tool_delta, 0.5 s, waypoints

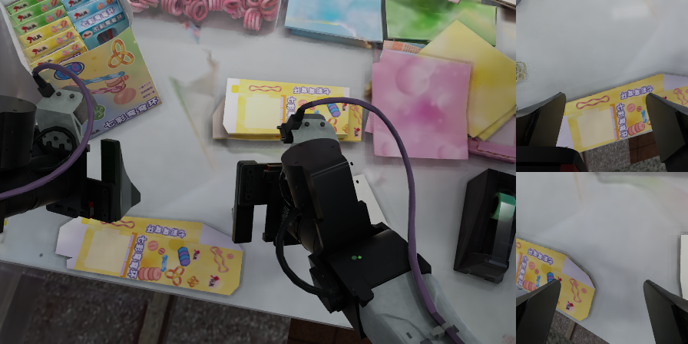R 13 606 199, -36 71 61, 93 33 17, 87. L -212 609 231, 39 75 53, 92 -26 -31, 87. Camera 697, 0 92 39, 100 0 0

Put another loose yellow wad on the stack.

R454462504494502503500 L457470469494502505500
